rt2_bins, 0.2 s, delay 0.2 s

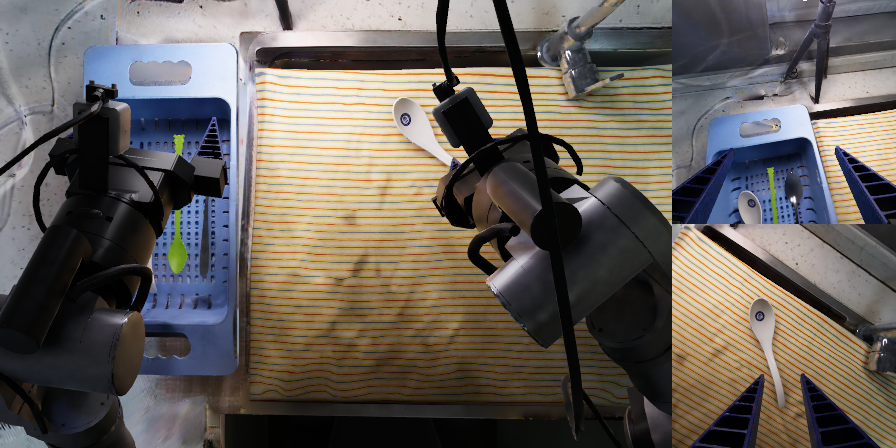R 401 -106 105, 44 19 -88, 54 -84 9, 38. L 433 221 155, 78 -11 -61, -14 -99 0, 103. Camera 296 2 870, 4 5 -100, 0 -100 -5

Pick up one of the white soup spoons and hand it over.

0 128 130 121 123 139 140 163 128 128 128 128 128 128 0
